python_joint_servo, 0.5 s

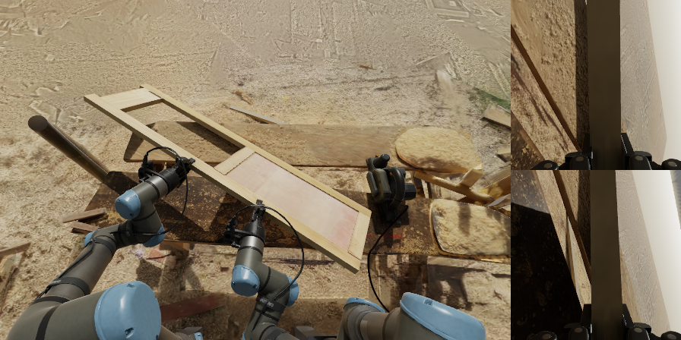R joints -24 -95 -136 -16 34 -15, 504 -51 186, 86 -12 -50, 45 -30 84, 25. L joints -73 -109 -121 6 52 -57, 673 206 188, 74 -40 -54, 45 -30 84, 25. Camera 224 -39 1081, 43 0 -90, -1 -100 0
right.servo_j([-0.419, -1.655, -2.368, -0.274, 0.595, -0.258])
right.gripper.move(0.025)
left.servo_j([-1.267, -1.903, -2.113, 0.101, 0.909, -0.994])
left.gripper.move(0.025)

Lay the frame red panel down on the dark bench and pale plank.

right.servo_j([-0.345, -1.754, -2.418, -0.209, 0.486, -0.186])
right.gripper.move(0.000)
left.servo_j([-1.212, -1.999, -2.193, 0.351, 0.813, -1.020])
left.gripper.move(0.000)
